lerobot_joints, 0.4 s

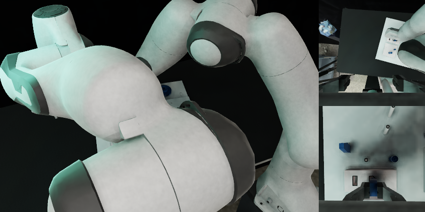R joints 41 37 -8 -117 11 153 85, 492 61 37, -1 -1 -100, -27 -96 1, 12. L joints 1 -39 -1 -158 0 120 45, 332 249 330, 2 1 -100, 0 -100 -1, 78. Camera -301 328 961, 61 -32 -72, -46 -89 0
{"right_j1.pos": 41.1, "right_j2.pos": 37.1, "right_j3.pos": -8.2, "right_j4.pos": -117.4, "right_j5.pos": 11.1, "right_j6.pos": 153.1, "right_j7.pos": 85.3, "right_grip.pos": 15, "left_j1.pos": 0.6, "left_j2.pos": -39.2, "left_j3.pos": -0.9, "left_j4.pos": -157.9, "left_j5.pos": 0.0, "left_j6.pos": 119.7, "left_j7.pos": 45.0, "left_grip.pos": 100}

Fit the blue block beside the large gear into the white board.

{"right_j1.pos": 40.9, "right_j2.pos": 37.8, "right_j3.pos": -8.0, "right_j4.pos": -116.8, "right_j5.pos": 11.2, "right_j6.pos": 153.6, "right_j7.pos": 85.1, "right_grip.pos": 0, "left_j1.pos": 0.6, "left_j2.pos": -39.2, "left_j3.pos": -0.9, "left_j4.pos": -157.9, "left_j5.pos": 0.0, "left_j6.pos": 119.7, "left_j7.pos": 45.0, "left_grip.pos": 100}
